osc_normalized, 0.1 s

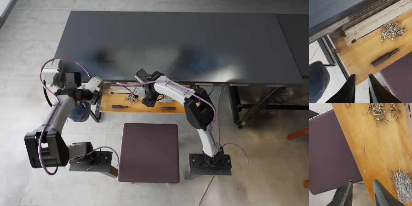R 292 15 89, 3 14 -99, 95 -32 -2, 25. L 305 281 151, 49 -30 -82, -51 -86 1, 16. Camera -160 -33 977, 46 2 -89, 3 -100 -1

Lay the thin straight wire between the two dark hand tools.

[0.002, 0.001, 0.002, 0.000, 0.000, 0.000, 0.42, 0.000, 0.000, 0.000, 0.000, 0.000, 0.000, 0.64]
